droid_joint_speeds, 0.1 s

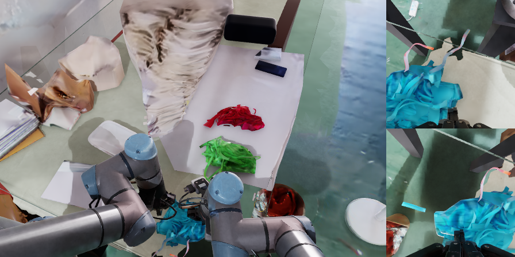R joints 110 -94 136 -138 -82 8, 310 8 75, 6 16 -99, -22 97 14, 0. L joints 52 -102 140 -125 -100 -49, 299 157 77, -14 -12 -98, -21 97 -9, 0. Camera 7 -44 953, 59 17 -79, 28 -96 0

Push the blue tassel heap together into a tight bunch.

[-0.04, 0.44, -0.43, 0.25, -0.07, -0.06, 1.00, -0.59, -0.31, 0.28, 0.10, 0.16, -0.60, 1.00]
